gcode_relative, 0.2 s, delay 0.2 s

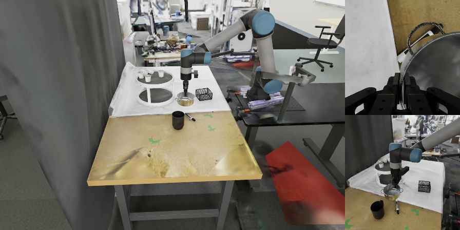R 587 135 162, 0 8 -100, 9 99 8, 4. Camera 723 1453 870, -3 -83 -56, -100 4 0

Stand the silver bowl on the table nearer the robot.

G91 G1 X-40.9 Y16.8 Z-20.5 A0.0 B0.0 C0.0 S0.2
